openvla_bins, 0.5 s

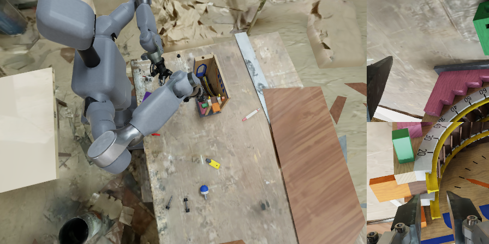R 128 -142 901, 46 3 89, -24 -96 15, 26. L -82 -212 1026, 31 70 64, 36 -71 60, 88. Camera 1088, 1 -26 -96

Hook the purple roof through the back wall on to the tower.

128 128 128 128 128 128 77 82 141 153 166 102 138 255
